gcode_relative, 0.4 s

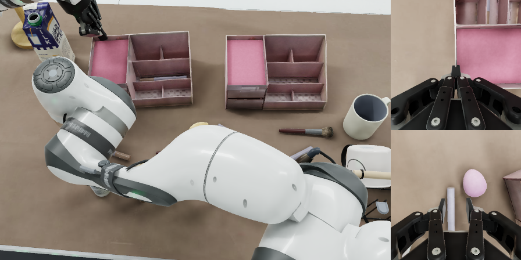R 426 336 51, 19 17 -97, 95 -26 14, 36. L 701 345 114, 3 -26 -97, -99 -12 0, 3. Camera -5 -3 863, 50 8 -86, 9 -99 -4

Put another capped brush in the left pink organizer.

T1 G91 G1 X-0.4 Y0.1 Z-10.4 A0.0 B0.0 C0.0 S35.6
T2 G91 G1 X0.0 Y0.0 Z0.0 A0.0 B0.0 C0.0 S0.1
